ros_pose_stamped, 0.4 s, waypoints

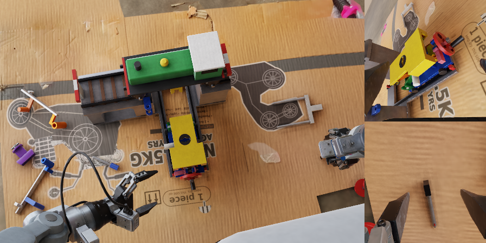R 250 -380 61, 9 9 -99, 100 0 10, 62. L 251 98 127, 23 -87 -44, -66 19 -73, 101. Camera 110 65 1206, 26 -6 -96, -22 -98 0
right_pose: {position: {x: 0.2502, y: -0.3800, z: 0.0608}, orientation: {x: 0.703, y: 0.708, z: 0.064, w: 0.003}}
right_gripper: {position: 0.0620}
left_pose: {position: {x: 0.2508, y: 0.0981, z: 0.1275}, orientation: {x: 0.364, y: -0.766, z: 0.521, w: 0.094}}
left_gripper: {position: 0.1013}

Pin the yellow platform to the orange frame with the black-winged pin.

right_pose: {position: {x: 0.2444, y: -0.4135, z: 0.0536}, orientation: {x: 0.658, y: 0.752, z: 0.040, w: 0.007}}
right_gripper: {position: 0.0622}
left_pose: {position: {x: 0.2506, y: 0.0981, z: 0.1274}, orientation: {x: 0.364, y: -0.766, z: 0.522, w: 0.094}}
left_gripper: {position: 0.1014}
